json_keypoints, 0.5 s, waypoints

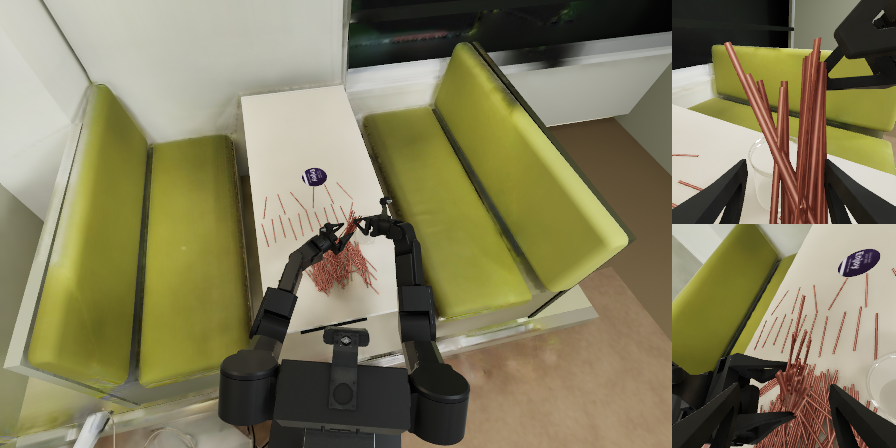R 626 -35 241, 47 79 -39, 58 -61 -53, 62. L 623 18 178, 69 -73 -4, -73 -69 2, 51. Camera -132 14 1319, 56 3 -83, 8 -100 1
{"right": {"points": [568.6, -129.7, 288.3, 601.8, -9.9, 263.3, 649.4, -60.1, 219.6]}, "left": {"points": [540.4, 105.4, 182.3, 597.1, -6.2, 178.6, 648.9, 43.1, 177.4]}}

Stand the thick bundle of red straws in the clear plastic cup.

{"right": {"points": [580.0, -114.1, 274.3, 618.0, 0.6, 243.4, 656.8, -42.0, 207.6]}, "left": {"points": [538.7, 98.5, 182.0, 596.7, -11.3, 177.7, 643.8, 32.4, 177.1]}}
